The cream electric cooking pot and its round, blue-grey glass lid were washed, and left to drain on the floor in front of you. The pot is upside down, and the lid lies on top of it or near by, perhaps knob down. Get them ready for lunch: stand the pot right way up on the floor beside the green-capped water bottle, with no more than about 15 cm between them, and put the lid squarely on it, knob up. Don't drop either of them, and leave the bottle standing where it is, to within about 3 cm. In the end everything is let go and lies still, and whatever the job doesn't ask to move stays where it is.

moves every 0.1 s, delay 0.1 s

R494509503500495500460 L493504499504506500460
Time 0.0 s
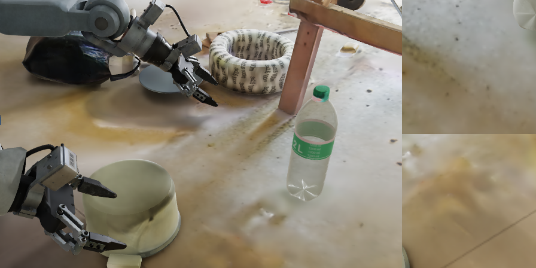C535 R474623370580556523526502404102e334551322 L513632477578562496498497400101e362582485

R488519507500489500460 L487507497507513500460
R475540510498479501460 L473516495513525499460
R466554514498472501460 L464521493518534498460
R462562514497469501460 L456530495521537497468e491457568
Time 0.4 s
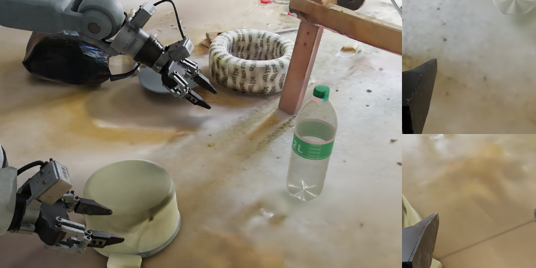C535 R468632376573555541547502412054e339550314 L506634475577561484471512405054e359575499

R463562514497469501460 L456528493520538495480e498459557
R464562514497469501475 L454530493519537493493
R465561514498469501490 L456529494518537491500
R474547510498477501500 L455530494516537489500
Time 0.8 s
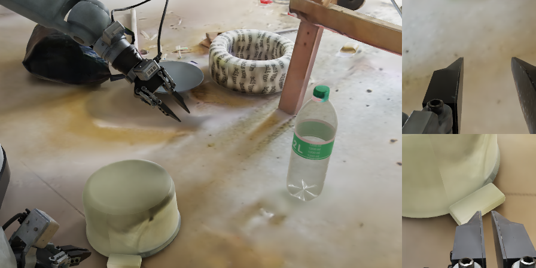C535 R452656384547557568582500443006e354554303 L490643471569560460430542442029e358560521

R484533505498485501500 L458527496515536486500
R491516503499493500500 L459527498514534484500
R499506499 L459526497513534482500
L459527497511534480500
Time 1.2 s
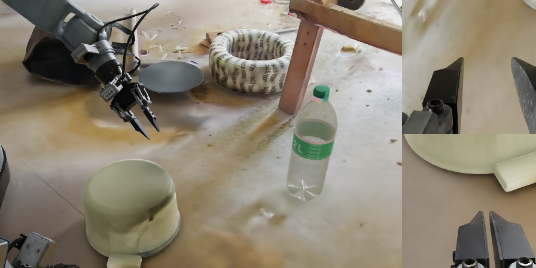C535 R446667386534558574591500458005e363559303 L472653468556556439427568496029e361555528

L460526498509533479500
L461526498507531477500e527503504
L462524497506531475500e534503504
L466521498505525481500
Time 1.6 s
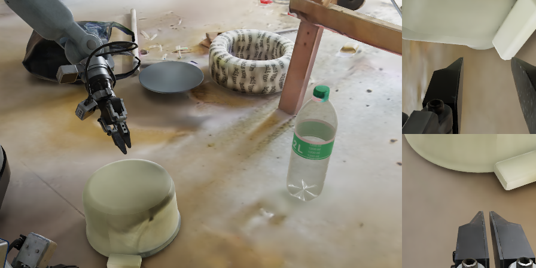C535 R446667386534558574591500458005e363559303 L456662465540548422463586534029e368556528

L477516501503516488500
L492508500501507494500
L499504502
hold
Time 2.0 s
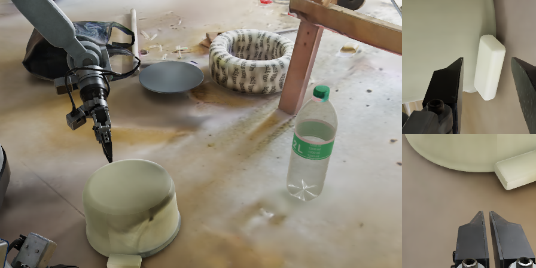C535 R446667386534558574591500459005e363559303 L447667465531545416484589542029e374558527

hold
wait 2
R502505506
R505510513
R508517523
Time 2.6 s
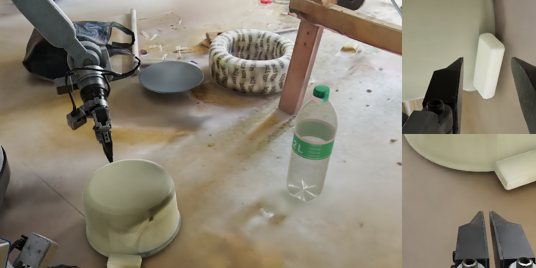C535 R446668387534558574591499459005e364561304 L448667465531545416484589542029e375558527

R511523528
R514521526
R516517520
R521509509500498501500
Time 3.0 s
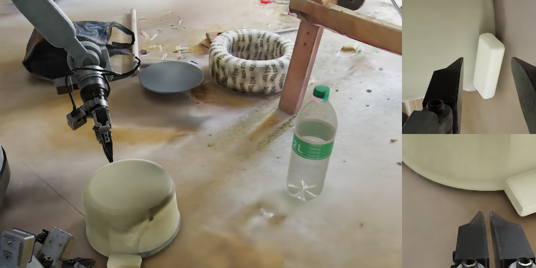C535 R451676397534558574591499459005e369569312 L448667465531545416484589542029e375558527

R525503501500496501500
R533500496500494500500
R535500494500492500500
R539499496500492499500
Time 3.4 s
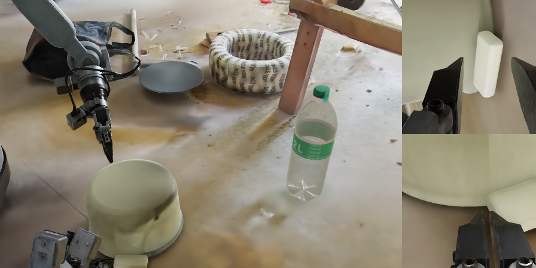C535 R460678399527558577594501467005e379573315 L448667465531545416484589542029e375558527

R540499497500492499500
R538499501500491500500
R538499504500491500500
R538498508501491499500
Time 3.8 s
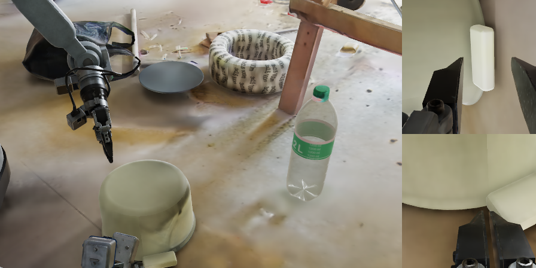C535 R474678398516559579598500480005e396576317 L448667465531545416484589542029e375558527

R536499509500491500500
R528493505500493500500
R522486502500496500500
R515480501502498500500
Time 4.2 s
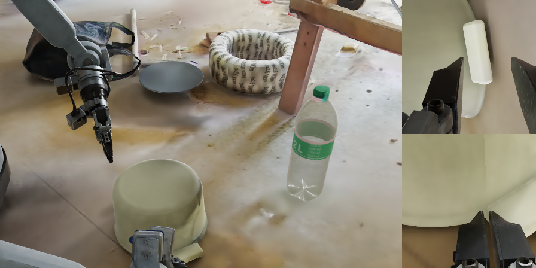C535 R486676401507558581600500492005e412577322 L448667465531545416484589542029e375558527

R514474501504499500500
R525471506508499499500
R536471512512498499500
R534477512511499500500
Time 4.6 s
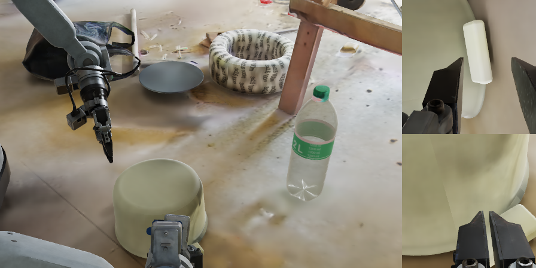C535 R493666403504551586600500495005e417576323 L448667465531545416484589542029e375558527

R527485507507500500500
R512494502503500500500
R505497502
R500499501
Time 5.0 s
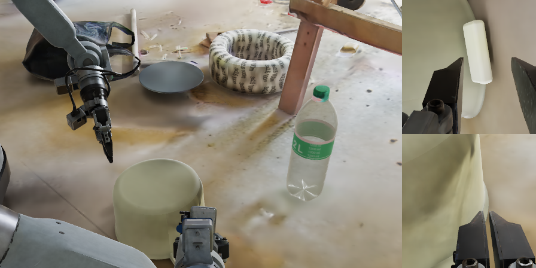C535 R502661405504544590600499496005e427575329 L448667465531545416484589542029e375558527

hold
R500498502
R500498502
R500499501
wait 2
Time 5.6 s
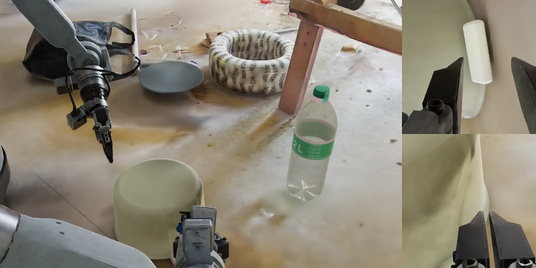C535 R502661405504544590600499496005e427575329 L448667465531545416484589542029e375558527

hold
R496499497 L507506492500502500500
R493499493 L513512484
R494501492 L520515477500503500500
R497501495 L519519477501504500500
L519514481
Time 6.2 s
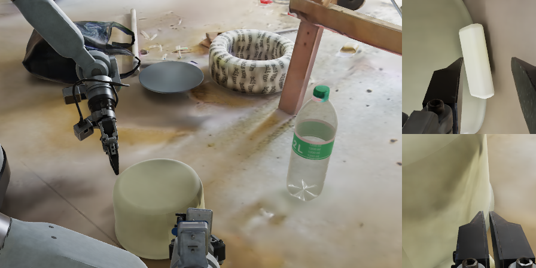C535 R501660404504543590600499496005e425575328 L453672457528545415486589543029e381563522

R500501498 L515511486e521507490
R499501498 L511509489e518504493
R499501498 L510507488
R500501498 L512503487
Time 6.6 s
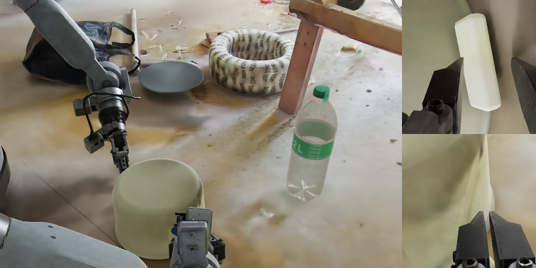C535 R500660404504543590600499496005e425576328 L459676451527545415487589543028e388567517

L512501487
L509496491498500501500
L506491494496500500500
L506478495489499498494
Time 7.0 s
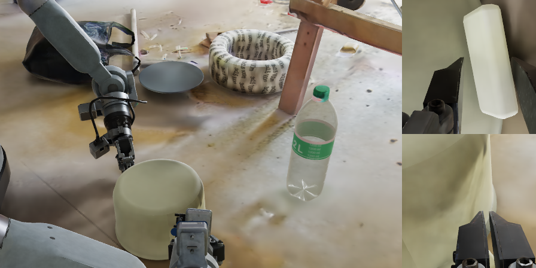C535 R500660404504543590600500496005e425575328 L462676447526545414486590542028e392569514

L506468495483499497494e516500496
L507474495485501499494e525501491
L505483494488505500500
L506492490493507501500
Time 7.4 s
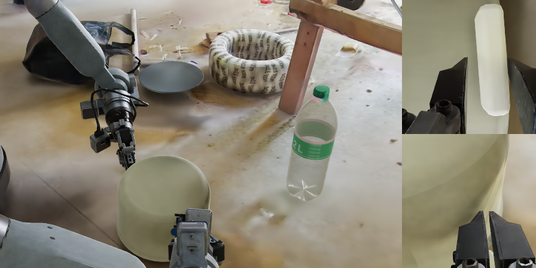C535 R500660404504543590600500496005e425575328 L463667445527528408488596525024e396569513

L508501489498508502500
R499500502 L508499494499504500500
R498500502 L508496497
R498500502 L505495499
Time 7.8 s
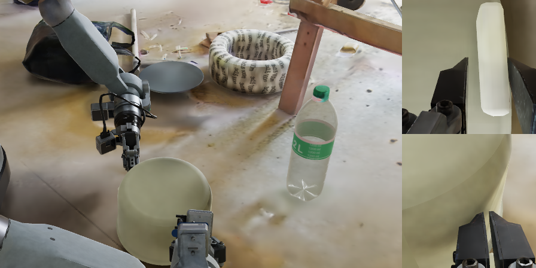C535 R501660403504544590600499496005e425575327 L464666441517523404489597521023e407571504

R499500502 L504495498
R499500502 L504496498
R498500502 L504496498
R498500502 L503496498
L503496497
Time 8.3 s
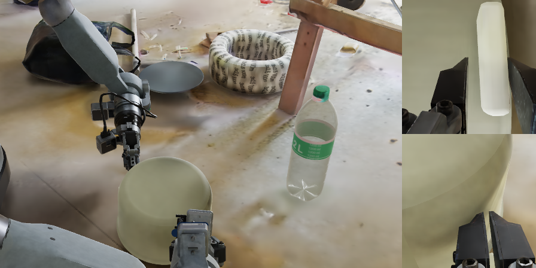C535 R501660403504544590600499496005e425575327 L464666442518523404489597521023e407571504

L502497498
L501499499
hold
hold
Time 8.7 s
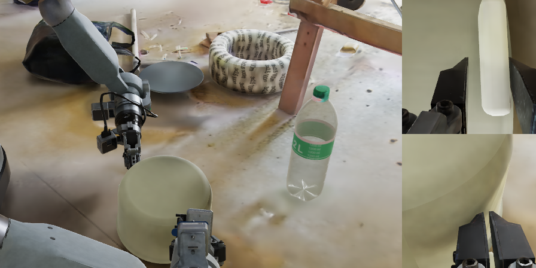C535 R501660403504544590600499496005e425575327 L465665441518522404489597520023e407571504

hold
hold
L500500499500500500477
L500500499500500500477
L500499500500500500486
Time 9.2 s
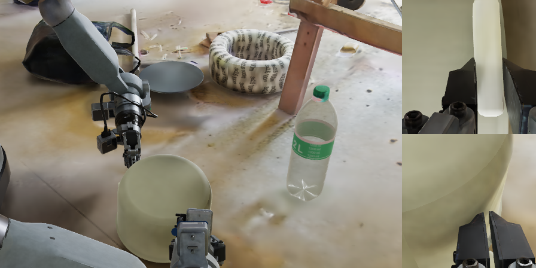C535 R501660403504544590600499496005e425575327 L465665441518522404489597520014e407571504

L500500500500500500486
L500500499500500500486
R502496490 L501494498503500502490
R504492481 L502489496505500503490
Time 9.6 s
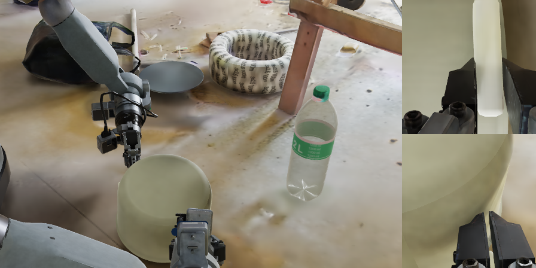C535 R501660403504543590600499496005e424575327 L465665441518523404488597521015e406570506

R504482463502502500540 L504471489510501506490
R505473449503504499540 L504461485516501510490
R493467448504507499540 L506449477520502510490e483456551
R484462455506510498540 L506445470522503512490e500457540
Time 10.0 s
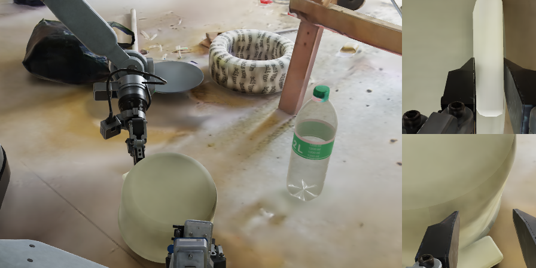C535 R500651390506539592600500493040e419573318 L469657439517541410478590537015e398561521

R473461458507512498529e441481452 L506446463525504514490e518463527
R470458459508513498516e439474454 L507445460528504516490e534470514
R465459461507511498500 L508447455530504518490e552479498
R467458463508511498500 L509449453532504519490e569486480
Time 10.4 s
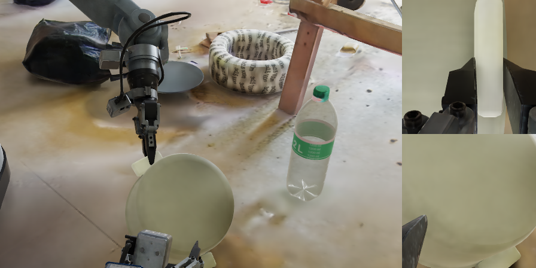C535 R489635374522528593597500477075e397566302 L476642428511563423466575557015e404552528

R477467471506509498500 L513454452529500523490e578493463
R485479478503507499500 L515460453526496525490e582495449
R496488487501504499500e483495499 L520470460521488526490e572495445
R501496492e492502504 L528481468514482522490e555494449
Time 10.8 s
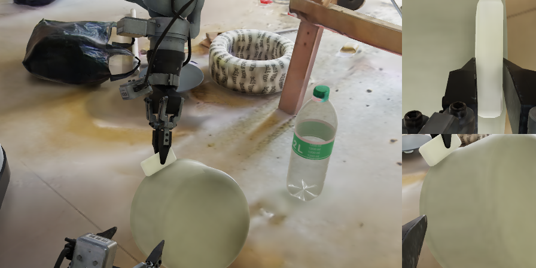C535 R479624365533520592594501466075e381558294 L483627409492584447445541573014e427550515

R505498496 L537493482510478519490
R504499495 L541496486509478518490
R504500496 L542499490509478518490
R504500496 L543501492508477519490e535477454
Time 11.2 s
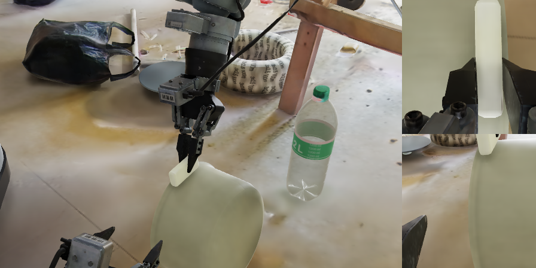C535 R479623365534519592594501466075e379558296 L496622398481588456418511557014e446547495

R503500496 L539503497506474517490e526477466
R503500497e498504505 L537504504507473513490
R502500498e498505506 L533506511505473513490
L529505509503473514490
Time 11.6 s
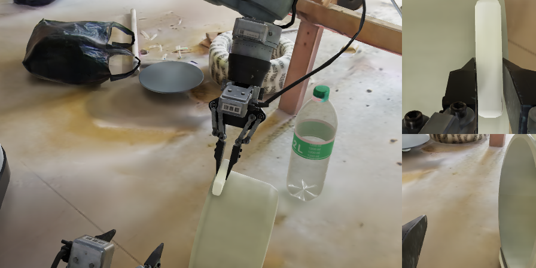C535 R480623364534520592594500465075e379559296 L510623394478586455404487523014e455541480

L528506515501472514490
L527507520500472513490e504494495
L523507520498472512490e499499507
L519507519499473510490
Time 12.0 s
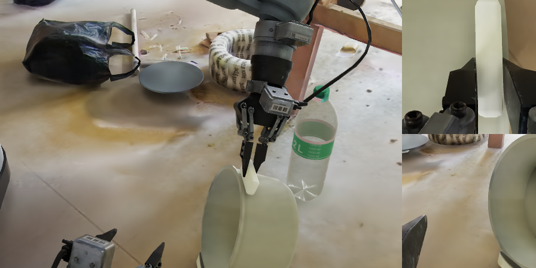C535 R480623364534520592594500465075e379559296 L522625398481583447406468484014e456540476

L514504513497471508490
L508501505496471506490
L505501505496472505490
L504502511498469507490e503459550
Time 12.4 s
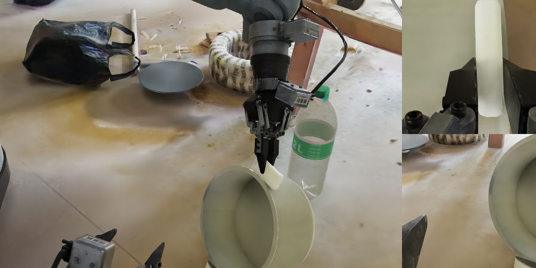C535 R480623364534520592594500465075e378559297 L529625400496578438422459453014e452543486

L503505519497464508490e489478553
L500509525497460509490e475499552
L494510525495459509490e465514549
Re498504504 L489506517493463507490e461522540
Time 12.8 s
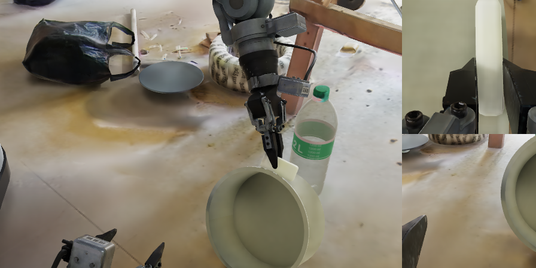C535 R480623364534520592594500465075e378559297 L534625405519576438451452427014e449538500

Re498504504 L486503511492468505490e462524530
L486503510492472503490
L485504516489474501490
L484506521486475501490
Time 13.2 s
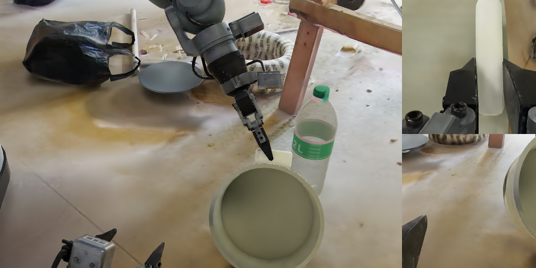C535 R480623364534520592594500465075e378560298 L532626412544571445492442419014e434546512

L481508524484475500490
L477510524484476498490
L471512521484476496490
L468513518485475495490e443529501
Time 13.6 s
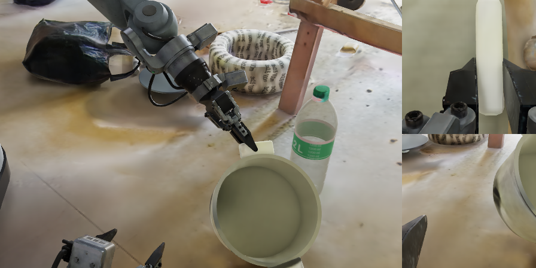C535 R480623364534520592594500465075e378560298 L525629423565558451518426436014e415556519

L464516515485477493490e442531493
L462518513484478492490
L462525516482484489490
L463531520481489486490
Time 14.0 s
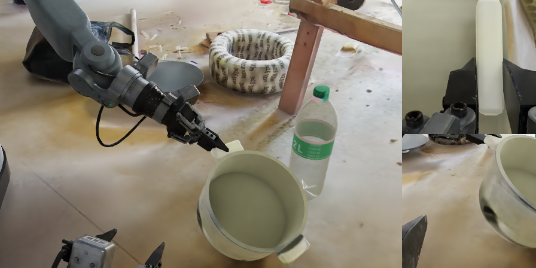C535 R480623364534520592594500465075e378560298 L512636428584540464527411463014e394567515

L466540527483489485490
L468544526484489484490
L474538518488493487490e481525451
L480533516493496491490
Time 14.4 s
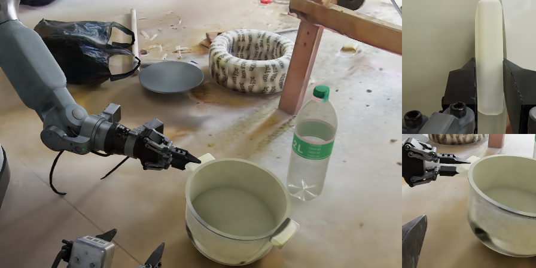C535 R480623364534520592594500465075e378560298 L501647434594513468511401490015e380577503

L489523514497498496490
L492516511500499498490
L496506506500500498522
L497504505501500499523
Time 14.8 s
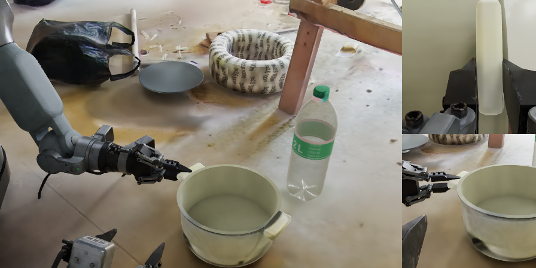C535 R480623364534520592594500465075e378560298 L496655437596502471502400499015e379582491

L498501504501500500519
L496502503501500500506
L495502503
L495503503
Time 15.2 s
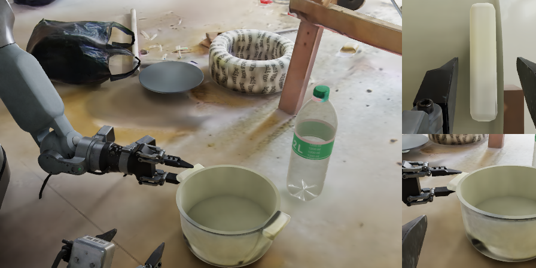C535 R480623364534520592594500465075e378560298 L497655438596502471502400500035e380582490

L495504502
L497503501
L498501501
hold
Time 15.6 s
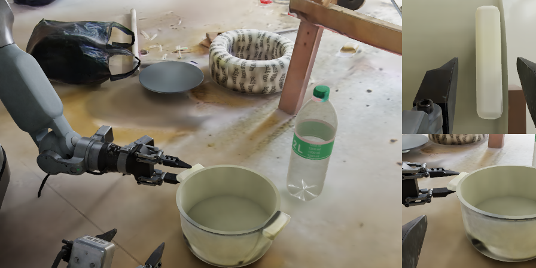C535 R480623364534520592594500465075e378560298 L496656439596502472502400499035e379582491

hold
hold
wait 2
L491500504501500501500
L481500508502501501500
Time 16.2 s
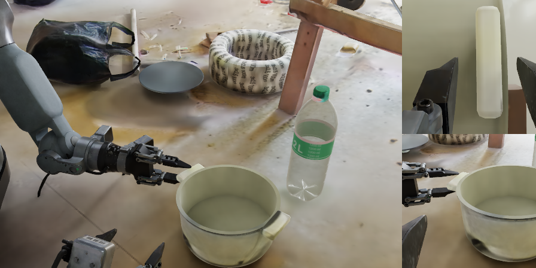C535 R480623364534520592594500465075e378560298 L496656439596502471502400499035e379582491

L469503521511502503506
L463504531519502505506
L468503543528503509505
L477503546535505511500
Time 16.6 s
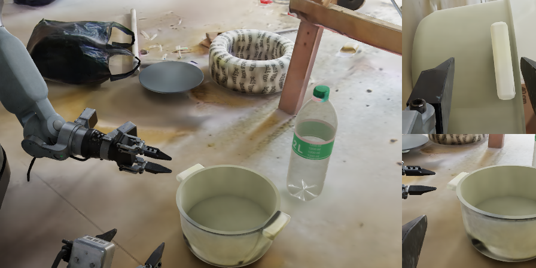C535 R480623364534520592594500465075e378560298 L483658450595516471508403475040e371574505

L485498551539505510500e492458552
L487499550540505511500e495461541
L487500552540504512500
L487501553541505512500
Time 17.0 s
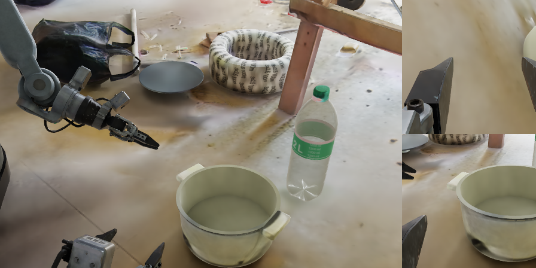C535 R480623364534520592594500465075e378560298 L475662474587547484519438424041e368558526

L489500551540506511500
L488502551541505512500e502488509
L487504554542505512500e499497502
L486504555541504512500
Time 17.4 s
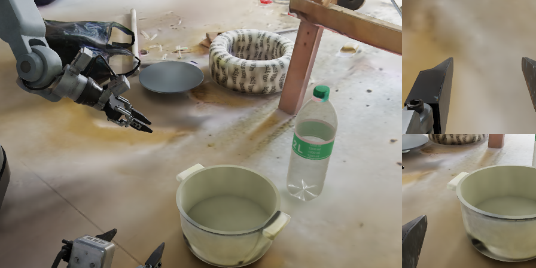C535 R480623364534520592594500465075e378560298 L469663497577563513518500402041e372550533

L486505557542504512500
L488505556542505512500
L486507558542505512500
L486507560543505512500
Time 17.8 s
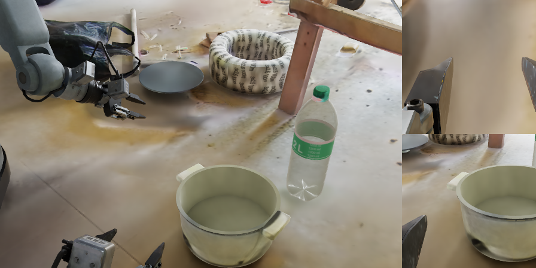C535 R480623364534520592594500465075e378560298 L463665520568556547505560420041e375554530

L485507560543504513500e504527476
L486507560543504512500e503530470
L486506549533502509500
L488505538523501507500
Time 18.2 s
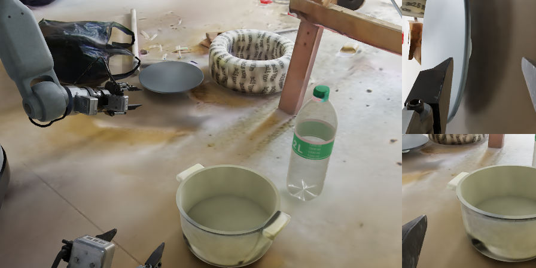C535 R480623364534520592594500465075e378560298 L458668541565532569488594467041e377564521

L496500520511500503500
L500499508504500501500
L502498502
L502498502
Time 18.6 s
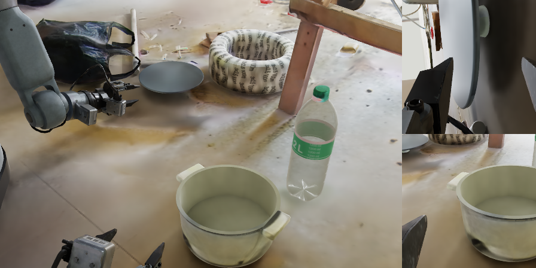C535 R480623364534520592594500465075e378560298 L456669548564525572484597481041e378567518

L502498501
L502499501
hold
hold
hold
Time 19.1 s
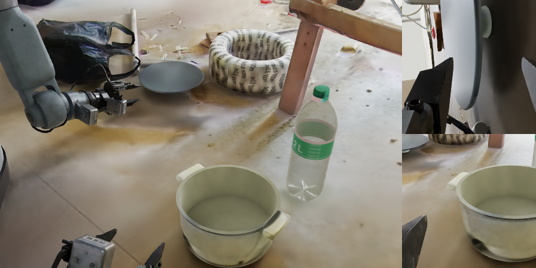C535 R480623364534520592594500465075e378560298 L456668549564524573484597482041e379567517

hold
L503501505
L506503511
L511504521
L515506527
L518503528
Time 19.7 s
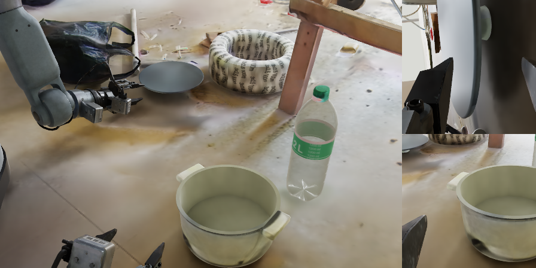C535 R480623364534520592594500465075e378560298 L459670554565525572484597481041e381567517

L518502526
L517501523
L517500522
L513500516
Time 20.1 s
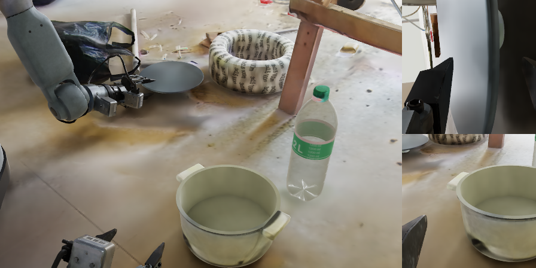C535 R480623364534520592594500465075e378560298 L466671564564524572484597482041e386568516

L509499511e502503496
L503501505500500500479e498502497
L498501504499499500479
L497502501499499500485
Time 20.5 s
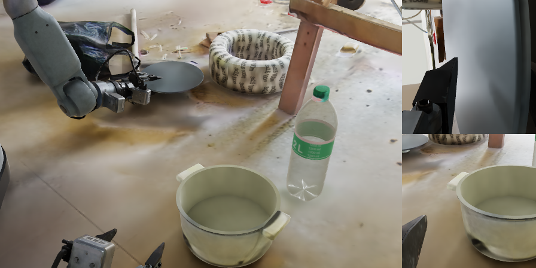C535 R480623364534520592594500465075e378560298 L470671567565524572484597482030e387569515

L498501500
L498501499
L498501500
hold
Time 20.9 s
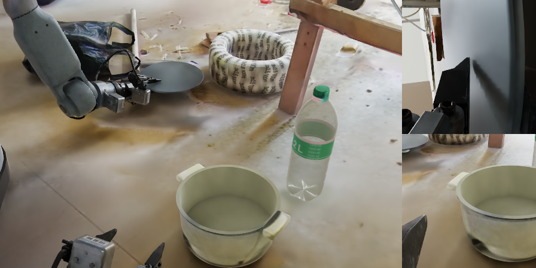C535 R480623364534520592594500465075e378560298 L470671567564524573484597482021e387569515

hold
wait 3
R500499503501499501500 L500493500500500500479
R500499505502499502500 L501486501500500500479
R502497510504499504500 L502474501499501501486
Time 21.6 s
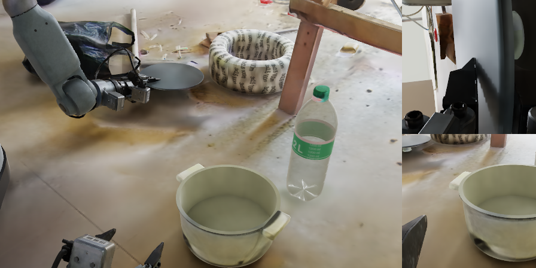C535 R480623365533520592594501466075e378561298 L470669568564524573484597482014e386567518

R502495514505499506500 L504461499500501500486
R503494516505499506500 L506454495497501500486
R502494517505498506500 L507456485493502501490
R502494517506498506500e512501499 L508458468486505504490
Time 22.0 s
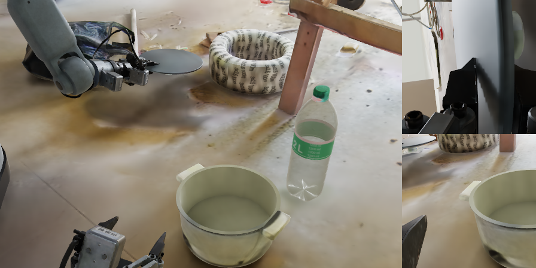C535 R480622370530517594594511468075e381562299 L469655568564527572482596480014e381554530

R503494516506498506500e513500498 L508460453481506507490
R501497515505498506500 L509459440476506507490
R502496515505498506500 L511459433473505506490
R502496516505498507500 L512457433473503504490
